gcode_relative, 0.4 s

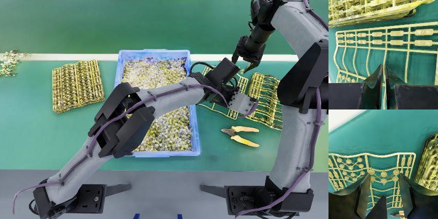R 492 -314 59, 16 -9 -98, -45 -90 1, 48. L 363 -251 20, 9 -75 -65, -75 38 -54, 4. Camera 56 0 553, 43 1 -90, 1 -100 -1

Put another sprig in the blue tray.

T1 G91 G1 X-2.9 Y4.8 Z12.2 A-0.1 B-0.1 C1.4 S35.5
T2 G91 G1 X0.0 Y0.0 Z0.0 A0.0 B0.0 C0.0 S0.0
